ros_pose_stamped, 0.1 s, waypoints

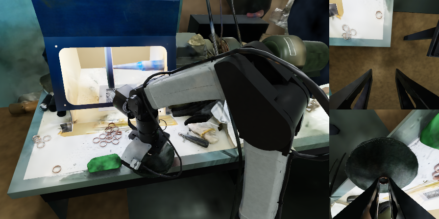R 279 -57 37, 13 -11 -99, 62 78 0, 22. L 234 375 132, 0 -18 -98, -99 -11 2, 49. Camera -84 3 549, 72 -18 -67, -16 -98 9
right_pose: {position: {x: 0.2791, y: -0.0573, z: 0.0367}, orientation: {x: 0.328, y: 0.941, z: -0.029, w: 0.079}}
right_gripper: {position: 0.0218}
left_pose: {position: {x: 0.2342, y: 0.3754, z: 0.1324}, orientation: {x: 0.742, y: -0.664, z: 0.059, w: 0.067}}
left_gripper: {position: 0.0490}

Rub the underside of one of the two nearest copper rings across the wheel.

right_pose: {position: {x: 0.2764, y: -0.0966, z: 0.0406}, orientation: {x: 0.353, y: 0.929, z: -0.082, w: 0.074}}
right_gripper: {position: 0.0185}
left_pose: {position: {x: 0.2344, y: 0.3752, z: 0.1319}, orientation: {x: 0.742, y: -0.665, z: 0.057, w: 0.064}}
left_gripper: {position: 0.0488}
